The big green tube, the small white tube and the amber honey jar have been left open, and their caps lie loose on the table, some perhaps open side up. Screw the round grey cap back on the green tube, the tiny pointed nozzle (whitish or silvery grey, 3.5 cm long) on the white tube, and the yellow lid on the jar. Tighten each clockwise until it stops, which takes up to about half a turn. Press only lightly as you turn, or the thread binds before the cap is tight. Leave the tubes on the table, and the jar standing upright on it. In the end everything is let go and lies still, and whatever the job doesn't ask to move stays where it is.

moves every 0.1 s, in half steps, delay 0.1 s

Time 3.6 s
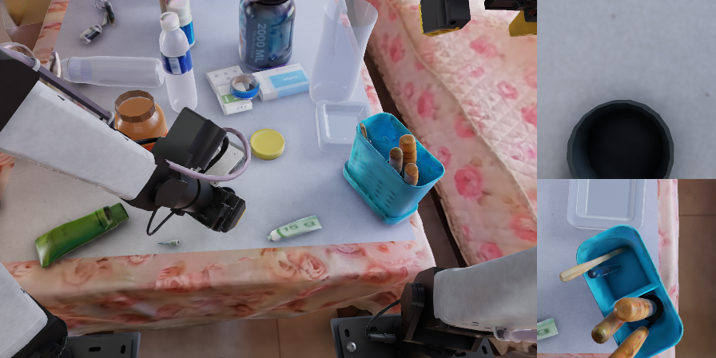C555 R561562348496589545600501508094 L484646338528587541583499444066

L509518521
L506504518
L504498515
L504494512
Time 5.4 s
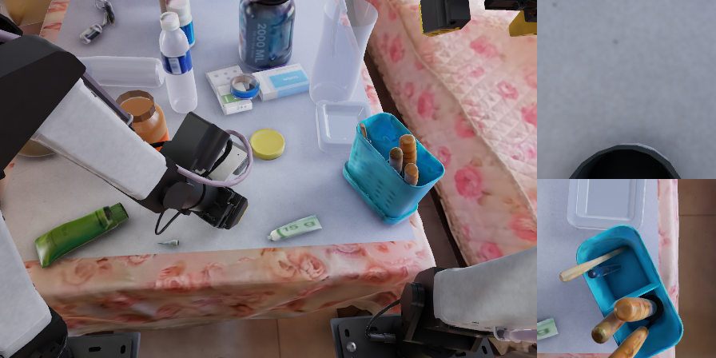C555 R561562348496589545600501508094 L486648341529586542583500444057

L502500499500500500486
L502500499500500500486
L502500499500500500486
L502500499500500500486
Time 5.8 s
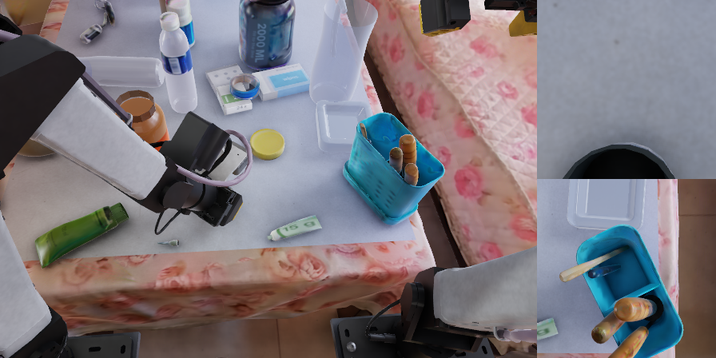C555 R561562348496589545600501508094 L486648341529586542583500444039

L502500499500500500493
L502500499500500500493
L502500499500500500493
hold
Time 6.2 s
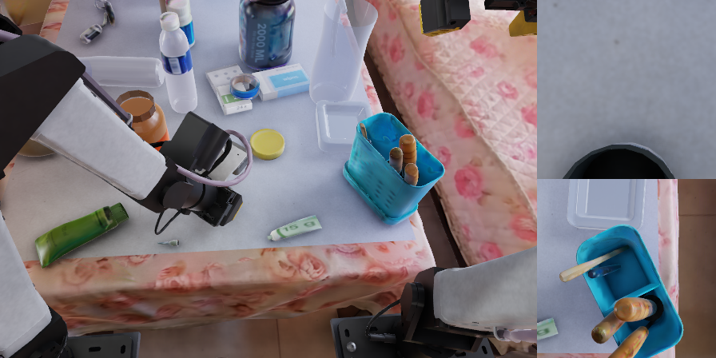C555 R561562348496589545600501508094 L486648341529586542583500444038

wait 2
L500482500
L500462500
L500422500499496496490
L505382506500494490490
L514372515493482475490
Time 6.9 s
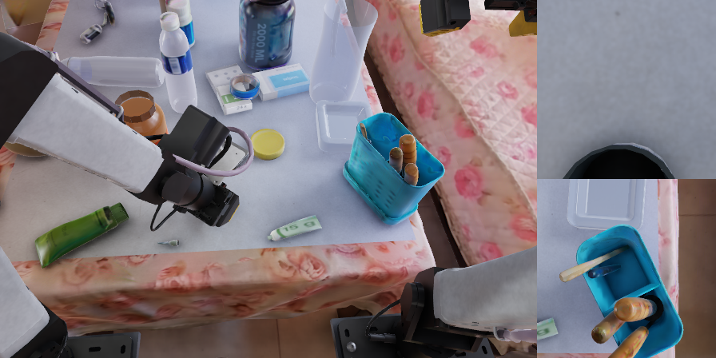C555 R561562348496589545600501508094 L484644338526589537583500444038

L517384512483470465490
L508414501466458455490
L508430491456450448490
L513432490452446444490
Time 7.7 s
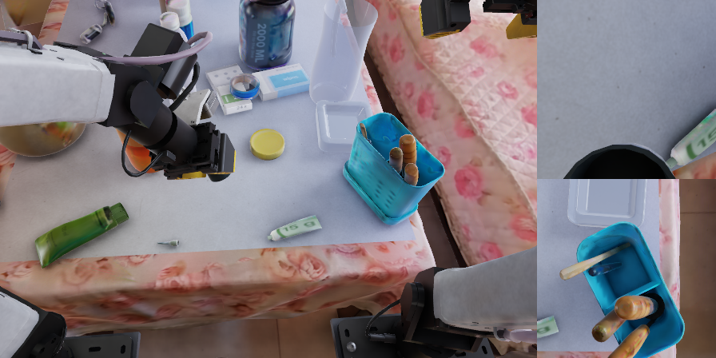C555 R561564348495590544600502508090 L485621337547586518588454493038

R405540474509494558486 L516430485445444441490
R381546465511494574486 L516442485441446442490
R365548462509492584490 L516452485438448444490
R356550466505488589495 L517460482433452445490
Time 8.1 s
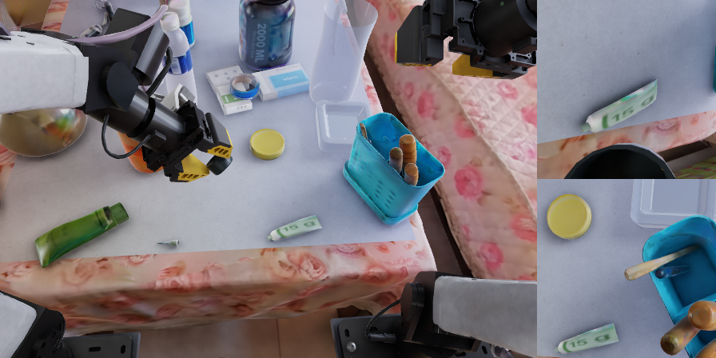C555 R549574345473583548596525511070 L486614336564576512570436532038

R354550473499486591500 L517468479429454446490
R353550481489480588500 L513476475424458447490
R354550486478476587500 L510486467418460449490
R357552471466470581500 L506490465412464451490
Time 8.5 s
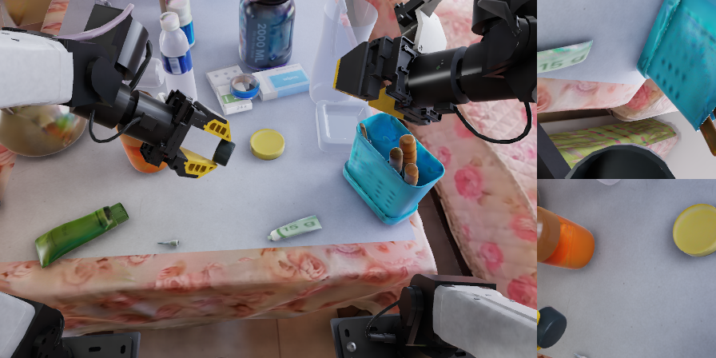C555 R528585345439562550577560521067 L488609336579561508542436564038

R362558451454464578500 L503484465411466449490
R378554425448460567500 L500478467412470451490
R393548405445458560500 L499474466412474451490
R424532410451464545500 L500476467427482460490
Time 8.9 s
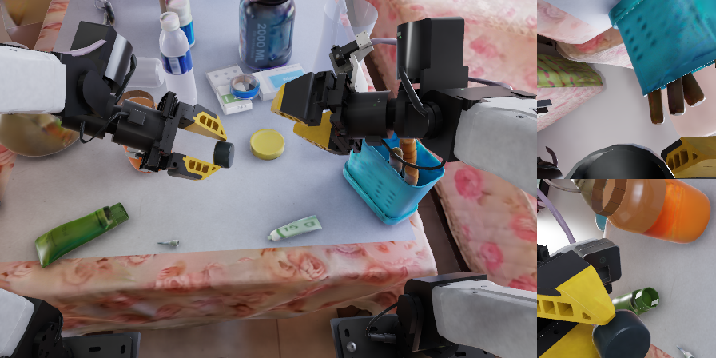C555 R507596341413539530547585524067 L488606333590544504517459590038

R451520422456470531500 L501480469439488466490
R474506449470482520500 L501486474459494476490
R484496469482488513500 L499494478471496485490
R491494482489492508500 L497500482480498490490
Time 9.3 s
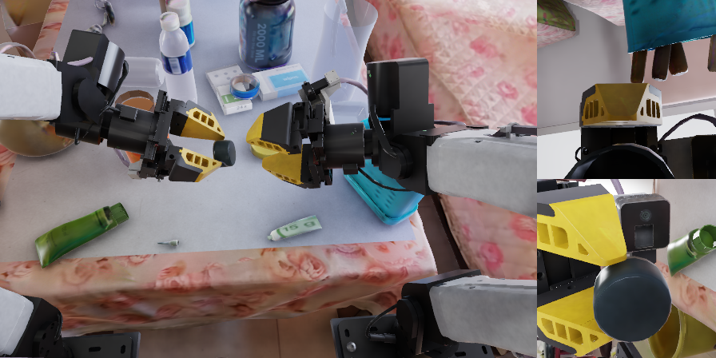C555 R500600331405529513531594513067 L489602331595532501506480598038

R493494488494494505500 L497504482485498494490
R494494489496494505500 L496506485488500494490
R494494489498494504500 L496506485488500494490
R496496491500494503500 L496504488491500494490
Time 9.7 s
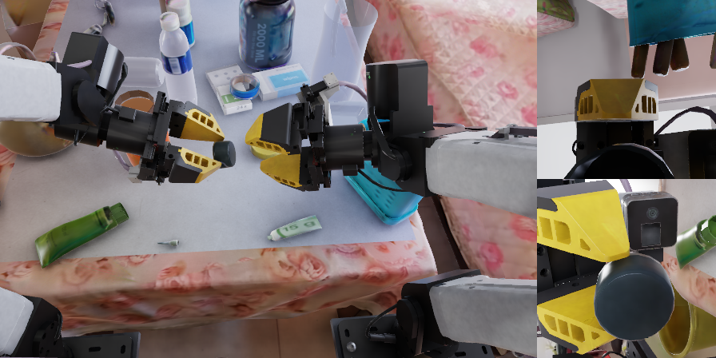C555 R499600330405528511529595510067 L489602330595530500505483598038

R497498492 L498502491493500498490
L500502493
hold
hold
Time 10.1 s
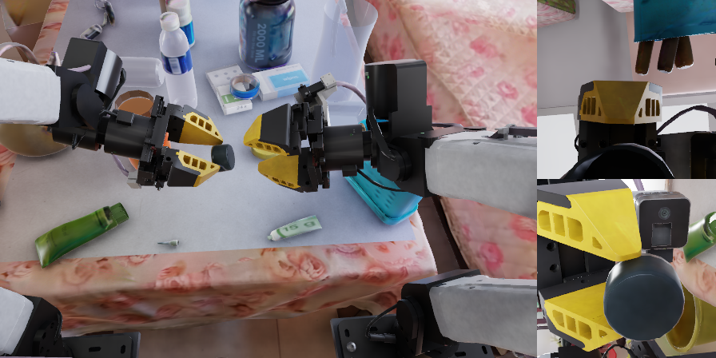C555 R499599329404527509528595511067 L488602329596529499505487599038

hold
hold
R494502502
R487506502
R474512505
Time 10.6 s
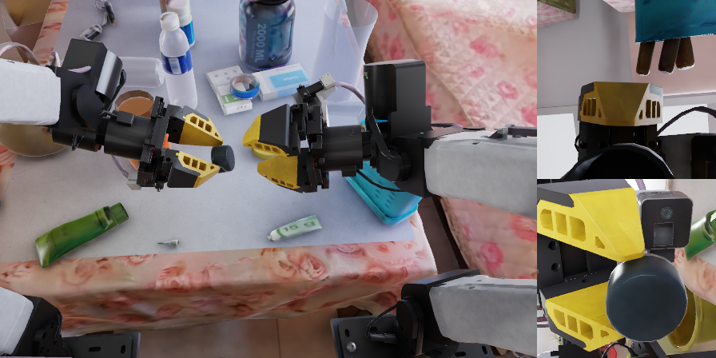C555 R498599329404527508527595512067 L488603329596529499505487599038

R464518509
R458524511492508496500
R458526514489510496500
R468524517491512494500
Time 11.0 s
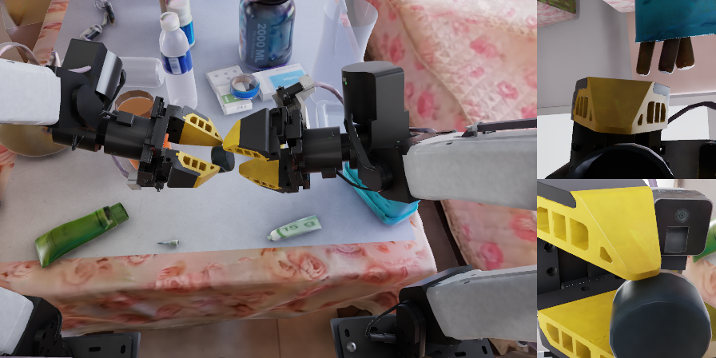C555 R491601329403525506526595516067 L488603329596529499505487599038

R478520517492512496500
R491510517495510496500
R498508514495510496500
R500504513498508497500
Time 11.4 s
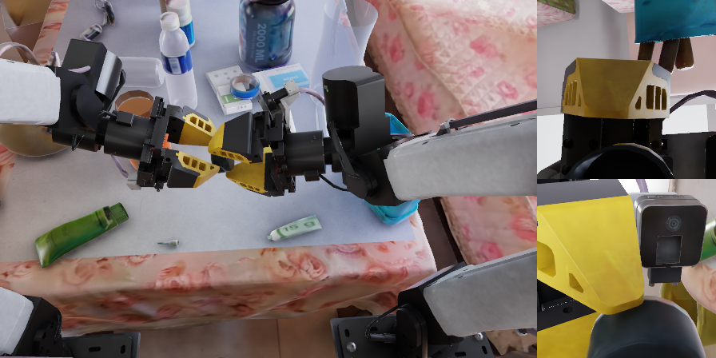C555 R487603329404526506527595512067 L488603329596529499505487599038

R501502512499508498500
R501502512499506498500
R501502512499506498500
R500500510
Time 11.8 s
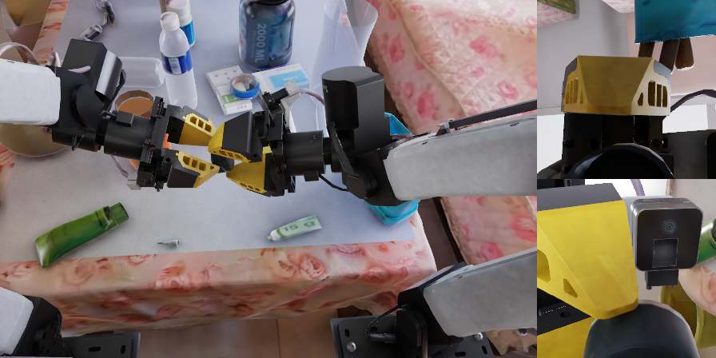C555 R487603330404527507528595511067 L488603329596529499505487599038

R500498507
R499498506
R501496504
R500496503
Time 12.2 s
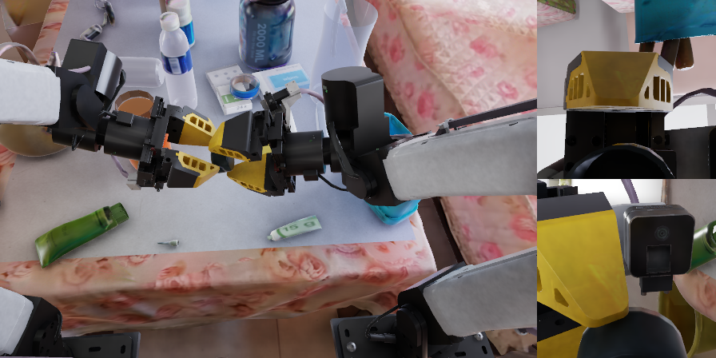C555 R488604330404528509529595510067 L488603329596529499505487599038

R500496503
hold
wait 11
R499500498500500500491
R499500498500500500491
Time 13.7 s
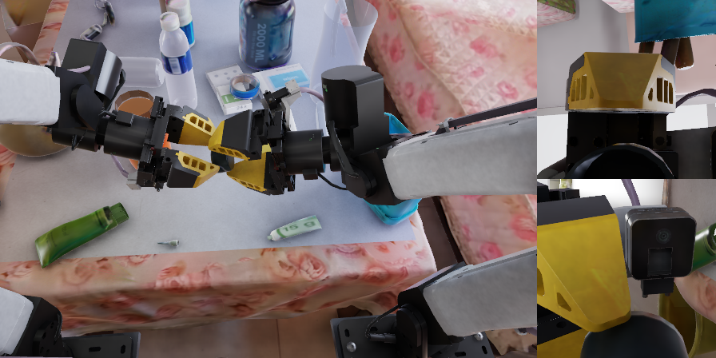C555 R487604331404528509529595510065 L488603329596529499505487599038

R500500500500500500482
R500500500500500500482
R500500500500500500482
R499498498501500502482
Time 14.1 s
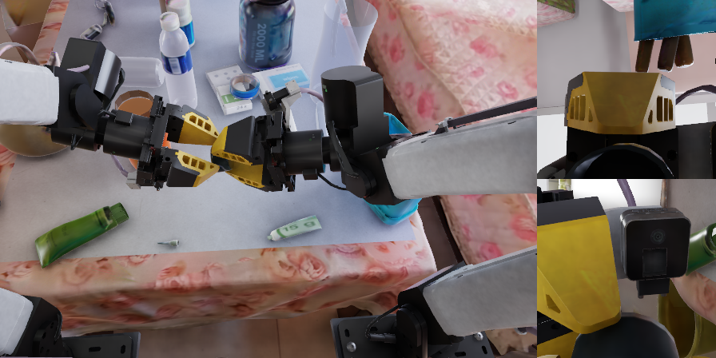C555 R488604331404528510529595510042 L488602329596528499505486599038

R500496497501498502482 L500504503
R500496497501498502482 L500504503
R500496497501498502491 L500504503
R500496497501498502491 L500504503
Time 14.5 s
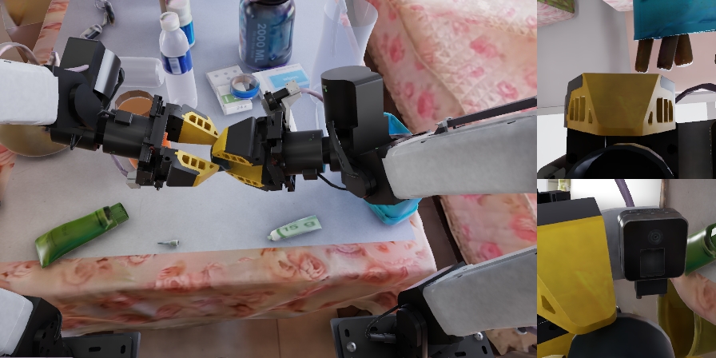C555 R488604331405528510529595510040 L488602329596528499505486599038

R500496497501498502491 L501504502
R500496497 L501504502
R500498497 L500504503
R499498496 L500504503
R499498496 L500504503
R499498496 L500504503
R500498497 L500504503
R500498497
R499498496
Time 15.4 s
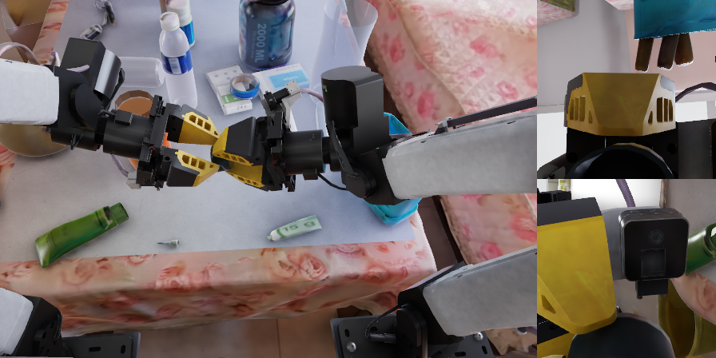C555 R488604331405528510529595510040 L488602329596528499505487599038

R499498496
R499498496
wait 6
L500502500500498500522
L500502500500498500522
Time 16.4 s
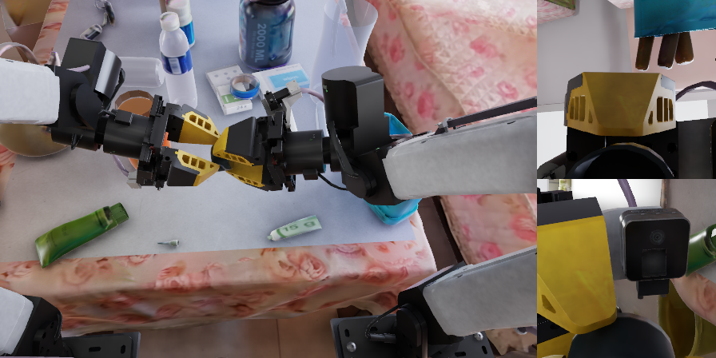C555 R488604331404527510528595511039 L488602329596528499505487599042

L499502498500500500514
R503516510492508493490 L501490492
R502518513492510493490 L502488493502504493500
R502516513494510492490 L504486495505504494500
